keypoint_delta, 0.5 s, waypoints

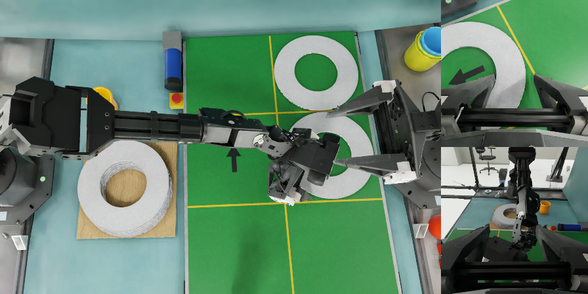R 173 496 159, -99 12 -6, -6 -2 100, 67. L 185 713 130, 63 72 -29, -41 -1 -91, 58. Camera 769, -1 96 28, 100 1 0

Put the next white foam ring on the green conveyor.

R500500500500499500500499500 L419483489505496497508494506
